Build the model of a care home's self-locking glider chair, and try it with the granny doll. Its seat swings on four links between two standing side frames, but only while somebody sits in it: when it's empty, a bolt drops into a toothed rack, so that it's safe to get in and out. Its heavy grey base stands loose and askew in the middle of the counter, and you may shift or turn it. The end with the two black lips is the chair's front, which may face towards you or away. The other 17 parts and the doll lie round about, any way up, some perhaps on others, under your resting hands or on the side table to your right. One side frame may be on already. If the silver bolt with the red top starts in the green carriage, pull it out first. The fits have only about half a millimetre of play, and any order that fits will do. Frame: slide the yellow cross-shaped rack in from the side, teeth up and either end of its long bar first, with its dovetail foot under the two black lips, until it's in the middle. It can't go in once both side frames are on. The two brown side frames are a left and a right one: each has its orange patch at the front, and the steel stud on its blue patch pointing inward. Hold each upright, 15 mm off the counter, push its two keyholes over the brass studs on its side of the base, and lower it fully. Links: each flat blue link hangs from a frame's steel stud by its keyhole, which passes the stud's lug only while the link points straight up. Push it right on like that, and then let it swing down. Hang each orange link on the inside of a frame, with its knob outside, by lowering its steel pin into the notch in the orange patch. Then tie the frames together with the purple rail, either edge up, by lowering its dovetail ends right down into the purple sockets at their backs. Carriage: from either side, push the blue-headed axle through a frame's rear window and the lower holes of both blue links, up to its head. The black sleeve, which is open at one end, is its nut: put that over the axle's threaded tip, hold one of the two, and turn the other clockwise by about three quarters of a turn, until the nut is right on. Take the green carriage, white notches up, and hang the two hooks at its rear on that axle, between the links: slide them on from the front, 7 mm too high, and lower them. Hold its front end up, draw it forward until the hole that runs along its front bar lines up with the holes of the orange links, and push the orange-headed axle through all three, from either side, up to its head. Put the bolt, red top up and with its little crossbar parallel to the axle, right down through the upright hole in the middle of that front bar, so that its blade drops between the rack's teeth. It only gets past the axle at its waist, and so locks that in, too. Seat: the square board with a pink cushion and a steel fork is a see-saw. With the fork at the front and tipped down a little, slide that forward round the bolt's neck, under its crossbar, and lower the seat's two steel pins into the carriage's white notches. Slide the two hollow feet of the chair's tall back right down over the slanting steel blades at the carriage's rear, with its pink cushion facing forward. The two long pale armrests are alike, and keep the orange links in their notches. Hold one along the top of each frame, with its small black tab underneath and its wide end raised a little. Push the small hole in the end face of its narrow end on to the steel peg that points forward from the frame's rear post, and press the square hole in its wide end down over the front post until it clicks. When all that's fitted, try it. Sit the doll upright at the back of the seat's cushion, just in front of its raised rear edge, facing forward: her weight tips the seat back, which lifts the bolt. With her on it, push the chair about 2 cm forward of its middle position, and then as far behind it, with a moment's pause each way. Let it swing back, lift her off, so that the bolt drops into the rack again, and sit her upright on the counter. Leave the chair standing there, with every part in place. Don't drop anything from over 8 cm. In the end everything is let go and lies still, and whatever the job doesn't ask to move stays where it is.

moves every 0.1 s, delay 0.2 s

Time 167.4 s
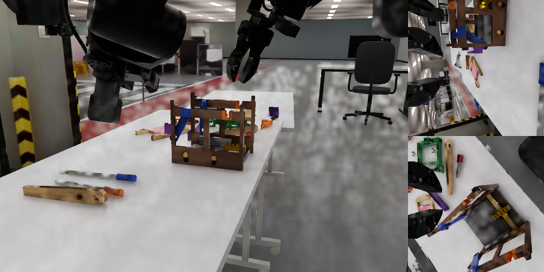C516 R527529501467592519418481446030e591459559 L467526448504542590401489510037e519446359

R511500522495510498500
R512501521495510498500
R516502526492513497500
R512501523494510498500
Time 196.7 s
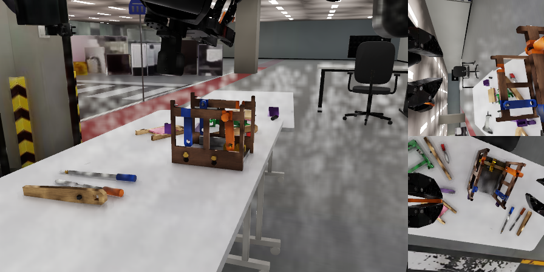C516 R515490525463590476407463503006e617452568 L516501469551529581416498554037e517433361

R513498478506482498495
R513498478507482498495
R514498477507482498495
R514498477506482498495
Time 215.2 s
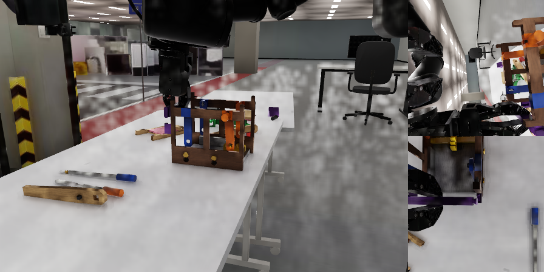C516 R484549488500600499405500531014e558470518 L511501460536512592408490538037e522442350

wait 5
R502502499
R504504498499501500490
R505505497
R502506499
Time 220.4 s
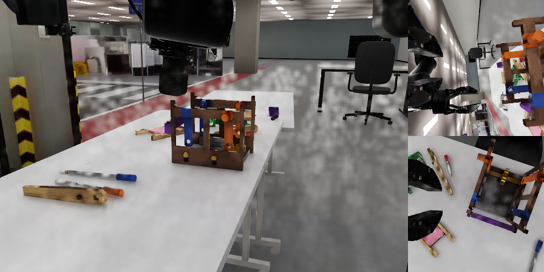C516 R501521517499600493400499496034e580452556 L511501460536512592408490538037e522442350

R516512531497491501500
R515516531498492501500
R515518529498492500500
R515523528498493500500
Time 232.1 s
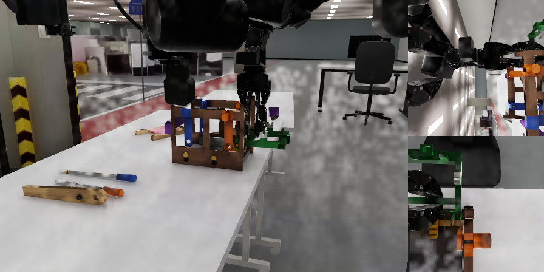C516 R535563467497598482405502532012e574476537 L514498445542504591409499542037e527444342

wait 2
R497501504501500501490
R493501507501499502490
R492500504
R494499500
R496499499
R496499500e493490501
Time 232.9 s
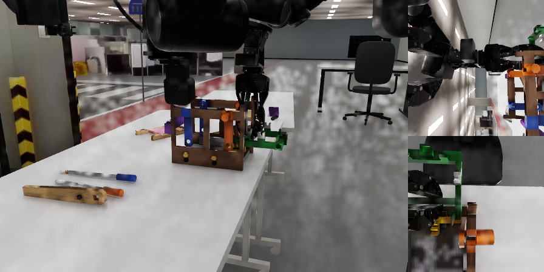C516 R534563468496599483405501531012e573474538 L514498445542504591409499542037e527444342

R487500505e489484502
R476499510
R470499511
R469499510
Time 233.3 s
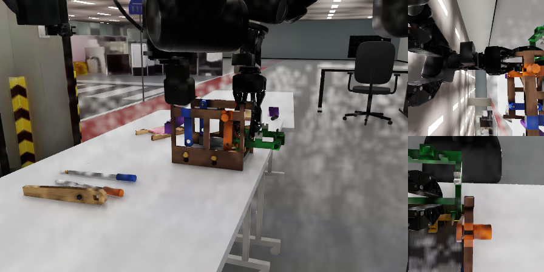C516 R531563469496598483405501531012e571471538 L514498445542504591409499542037e527444342

R471499510
R475499509
R480500507
R488500505
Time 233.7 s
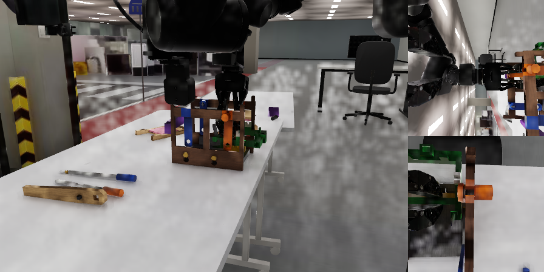C516 R520563472496598483405501531012e567466537 L514498445542504591409499542037e527444342

R490499503
R490499502
R489499503
R491499503
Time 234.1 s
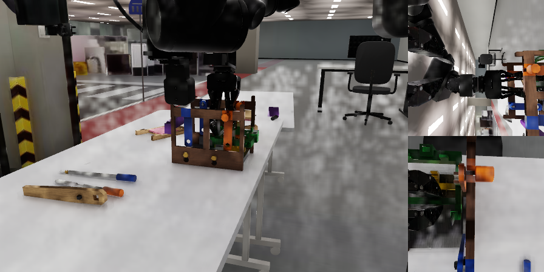C516 R515563474496598483405501531012e565464536 L514498445542504591409499542037e527444342

R491499503
R491499502
R491499502
R493499501
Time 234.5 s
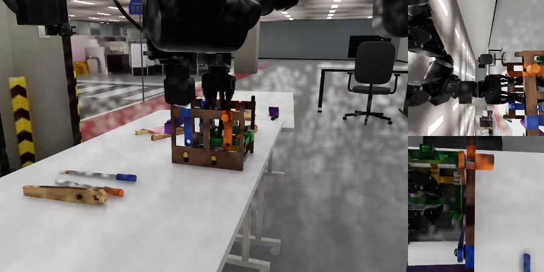C516 R511563475496598483405501531012e564463535 L514498445542504591409499542037e527444342

R496499501
hold
hold
hold
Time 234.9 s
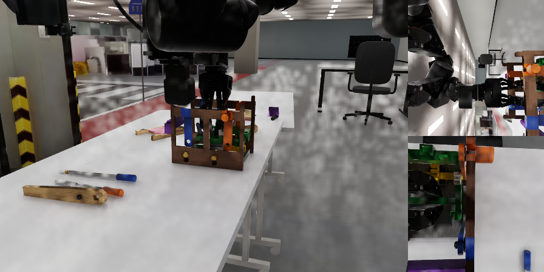C516 R510563476495599483405501531012e563463534 L514498445542504591409499542037e527444342

hold
R496499501
R493499503
R492499504
R495499503
R497499499
R497500497
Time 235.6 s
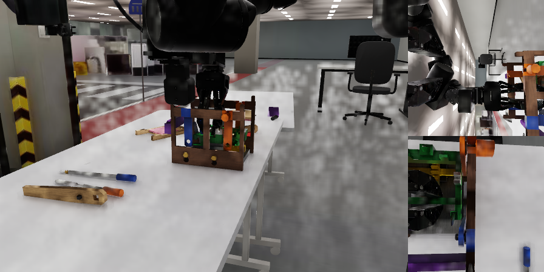C516 R507563477495598483405501531012e562462534 L514498445542504591409499542037e527444342

R496500499
R496500502
R498500502
hold
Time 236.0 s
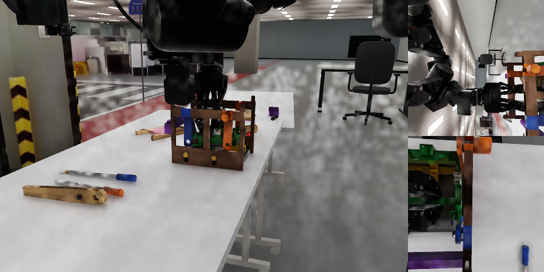C516 R506563476495598483405501531012e562462533 L514498445542504591409499542037e527444342

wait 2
L480488506503493495500
L461475512506487491500
L462477511505488491500
L469483508504490491500
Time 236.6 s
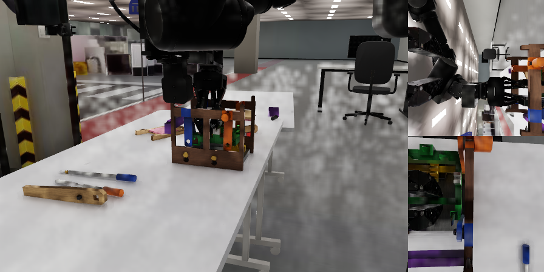C516 R506563476495598483405501531012e562462533 L508495446535499594406502535037e527444342

L473487506504491492500
L472489505504491492500
L469490504504490491500
L474492503503491492500e503506498
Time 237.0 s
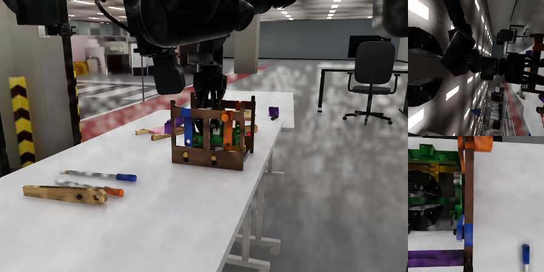C516 R506563476495598483405501531012e562462533 L494487449519489598403513520037e527444342

L473494502503491492500e503507498
L467492500504490490500
L475494500503493492500
L474496499504492491500
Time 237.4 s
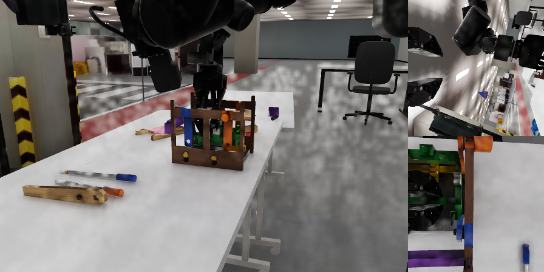C516 R506563476495598483405501531012e562462533 L481483450503483598403525507037e528446342

L468497498505489488500
L478499498503493492500
L478499497503493492500
L468500495505490488500
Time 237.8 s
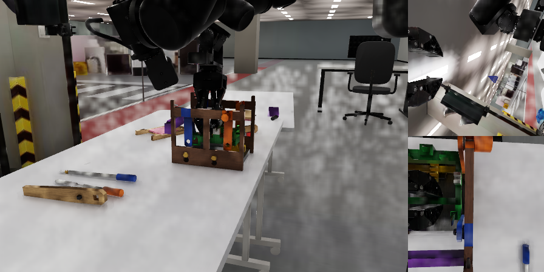C516 R506563476495598483405501531012e562462533 L469481449487477597408538496037e528447342

L480500497503494492500
L481502496503494491500
L471503492506490487500
L470505490507489486500e503510500
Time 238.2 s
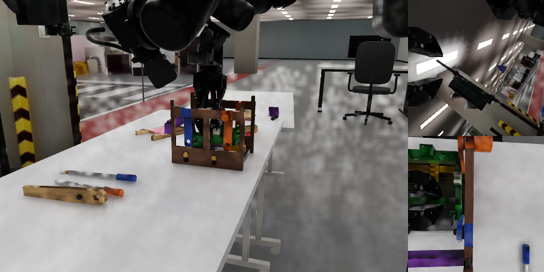C516 R506563476495598483405501531012e562462533 L459481447473475593414551489037e528448343

L472508490506490485500e503510499
L472510487507490485500
L473510487507490486500
L476514488507490485500
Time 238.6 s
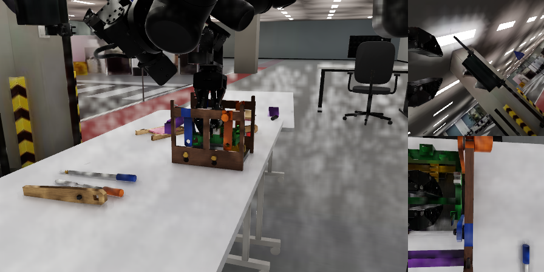C516 R506563476495598483405501531012e562462533 L447483442454474585430569482037e528450343

L479513489508490485500
L482516489508491485500
L485516490508492485500
L486518489508492485500
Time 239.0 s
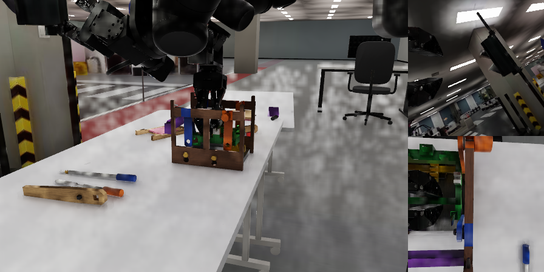C516 R506563476495598483405501531012e562462533 L436489436435478573450584481037e529453343

L488518490508492485500
L490520490508491485500
L493520491509491486500
L495522492509492486500
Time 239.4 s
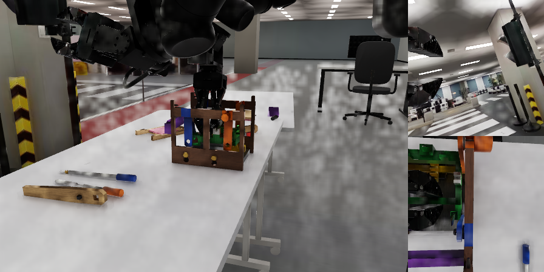C516 R506563476495598483405501531012e562462533 L429497430422486561472595486037e529455343

L496522492509492485500
L497522493510492485500
L499522494510492485500e505512500
L501523495509492485500e505512500
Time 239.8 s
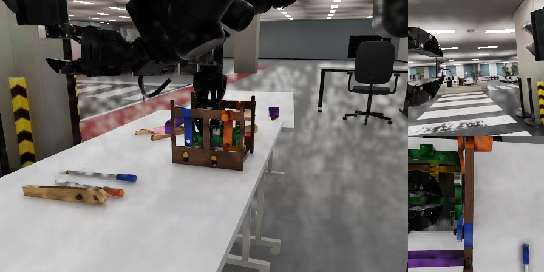C516 R506563476495598483405501531012e562462533 L426506425413497549495600497037e530457344

L503523494510491486500
L504523495510491486500
L506524497510492486500
L507523499510492486500
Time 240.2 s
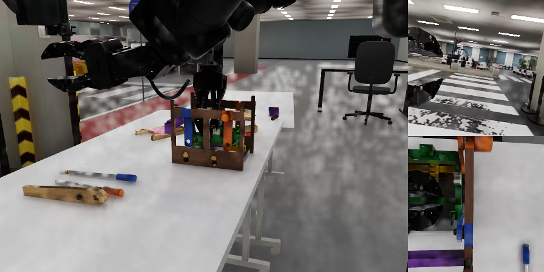C516 R506563476495598483405501531012e562462533 L427516421408510537516598512037e531461344

L508523498509492485500
L510522501509492485500
L510522501510491486500
L512523503510491486500
